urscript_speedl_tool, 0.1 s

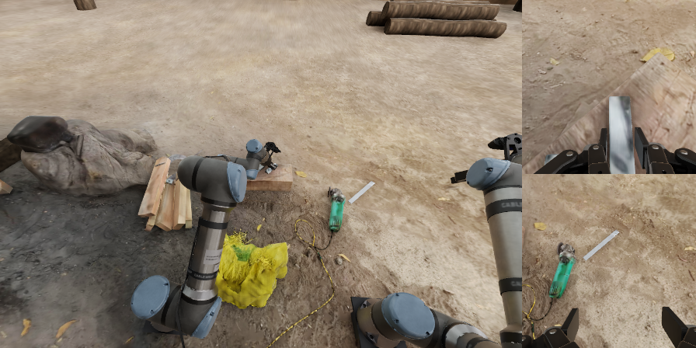R 703 544 450, 2 89 45, 100 1 -6, 88. L 79 955 893, 34 87 36, 72 0 -69, 33. Camera 1096, 1 75 66, 100 -2 0

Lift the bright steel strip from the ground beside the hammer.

speedl(in_tool([0.000, 0.000, 0.000, 0.00, 0.00, 0.00]), a=5) # right
rq_move(0) # right
speedl(in_tool([0.031, -0.001, -0.052, 0.00, 0.00, 0.00]), a=5) # left
rq_move(160) # left
